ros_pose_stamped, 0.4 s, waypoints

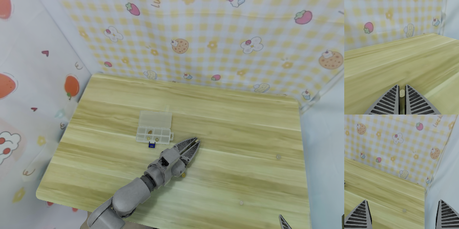R 370 -246 202, 94 3 -33, 13 -95 28, 118. L 592 27 15, 70 -60 -40, -65 -76 0, 9. Camera 391 56 707, 41 10 -91, 10 -99 -7
right_pose: {position: {x: 0.3699, y: -0.2455, z: 0.2025}, orientation: {x: 0.805, y: 0.137, z: 0.572, w: 0.078}}
right_gripper: {position: 0.1183}
left_pose: {position: {x: 0.5917, y: 0.0267, z: 0.0148}, orientation: {x: 0.784, y: -0.290, z: 0.515, w: 0.189}}
left_gripper: {position: 0.0094}

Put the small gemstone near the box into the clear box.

left_pose: {position: {x: 0.5917, y: 0.0267, z: 0.0208}, orientation: {x: 0.785, y: -0.289, z: 0.515, w: 0.189}}
left_gripper: {position: 0.0067}
